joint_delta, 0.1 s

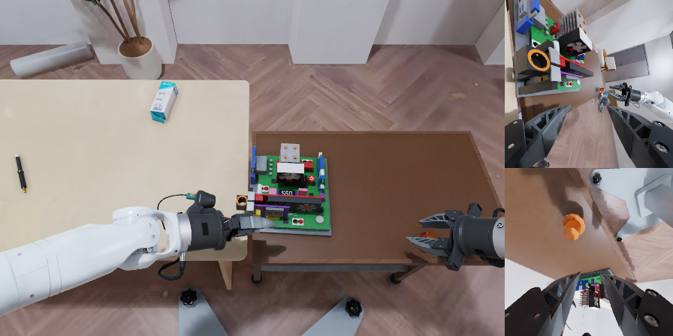R joints 69 -19 -107 -111 -117 -3 -26, 360 -284 121, 35 48 -80, -85 52 -6, 39. L joints 21 -18 19 -112 -127 16 -19, 345 62 136, 27 -89 -37, -14 -41 90, 66. Camera 85 64 814, 51 3 -86, 5 -100 0

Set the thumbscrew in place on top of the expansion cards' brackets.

R540500425524521560493501 L500500500500500500500501
